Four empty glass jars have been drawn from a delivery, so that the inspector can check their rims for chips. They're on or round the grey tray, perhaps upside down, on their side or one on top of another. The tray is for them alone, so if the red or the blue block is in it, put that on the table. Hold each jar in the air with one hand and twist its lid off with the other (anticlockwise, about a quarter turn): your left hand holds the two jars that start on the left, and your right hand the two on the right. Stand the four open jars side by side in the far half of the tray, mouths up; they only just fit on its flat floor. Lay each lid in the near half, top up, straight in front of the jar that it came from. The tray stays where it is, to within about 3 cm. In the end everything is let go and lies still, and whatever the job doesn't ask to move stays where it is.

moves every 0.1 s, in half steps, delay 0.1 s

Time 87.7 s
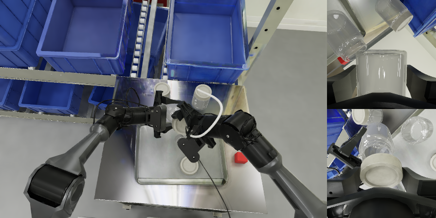C561 R512647317457581540561559447073 L512662335589538527503437578074

R505488484
R503490486
R499492492
R500496496
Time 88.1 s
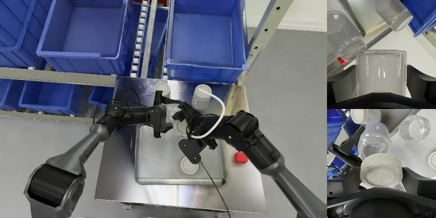C561 R513646316457582539561558446073 L512662335589538527503437578074

hold
hold
hold
R500502498496502500490 L500502498496500498490
R502504498494506503490 L500502496492498495490
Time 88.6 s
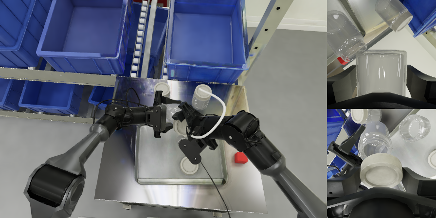C561 R513646316457582539561558445073 L512662335589538527503437578074

R503514492488514503490 L495506494485496489490
R505524490484518503490 L491510493479494486490
R506536479478524504490 L481522492472490482490
R508544473474530504490 L471532489466490481490
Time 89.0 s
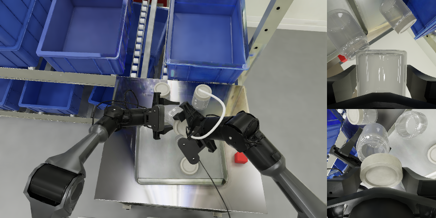C561 R513648314458583537554555436073 L510665334589536526497445584074

R507562465470532505490 L469544485464490479490
R507574461470532503490 L468548479462490477490
R506560473478524502490 L480532482472494480490
R502562472478522502490 L490526481474496480490
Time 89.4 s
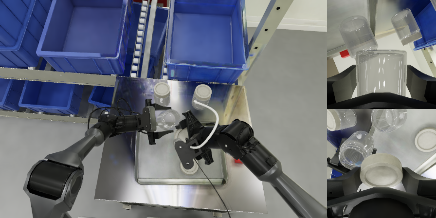C561 R514657307463588530540544420073 L504674332590534527486464592074

R499568468476524502490 L496524480474496478490
R497564468478520502490 L500520478476498480490
R495572466476522500490 L506520477474498480490
R493578464474524500490 L512516477474500480490
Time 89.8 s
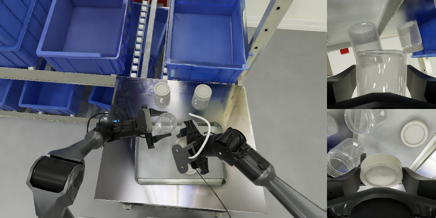C561 R514666302465590524530535411073 L503679331591531527479478595074

R495574468474522500490 L514512477478500480490
R491580469472526500490 L520514476478500480490
R487590467468528499490 L526516476478500480490
R490578475474522498490 L526510476482504481490
